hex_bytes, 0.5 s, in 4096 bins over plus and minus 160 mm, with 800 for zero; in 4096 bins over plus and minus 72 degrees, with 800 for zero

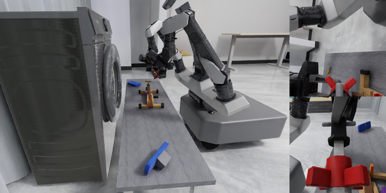R 82 299 1154, 20 50 -84, -97 1 -23, 19. L 104 250 1059, 4 48 88, 12 87 -48, 17. Camera 770, 0 37 93, 100 1 0

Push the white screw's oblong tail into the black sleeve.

800800800800800800FFF7C07F18E47BC8037ECFFF
